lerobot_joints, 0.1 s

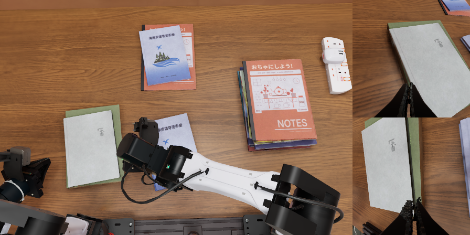R joints 66 102 65 -19 3 67, 199 155 103, 30 52 -80, 6 -85 -53, 0. L joints 71 86 42 -59 52 86, 184 382 103, 71 -37 -60, -25 -93 27, 0. Camera 32 35 897, 32 -1 -95, -3 -100 0
{"right_j1.pos": 65.5, "right_j2.pos": 101.9, "right_j3.pos": 64.6, "right_j4.pos": -18.8, "right_j5.pos": 2.7, "right_j6.pos": 66.8, "right_grip.pos": 0, "left_j1.pos": 71.5, "left_j2.pos": 86.0, "left_j3.pos": 42.2, "left_j4.pos": -58.9, "left_j5.pos": 52.0, "left_j6.pos": 85.8, "left_grip.pos": 0}

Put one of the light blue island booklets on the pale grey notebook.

{"right_j1.pos": 65.5, "right_j2.pos": 101.9, "right_j3.pos": 64.6, "right_j4.pos": -18.8, "right_j5.pos": 2.7, "right_j6.pos": 66.8, "right_grip.pos": 0, "left_j1.pos": 71.1, "left_j2.pos": 85.5, "left_j3.pos": 41.5, "left_j4.pos": -58.3, "left_j5.pos": 52.3, "left_j6.pos": 85.2, "left_grip.pos": 0}
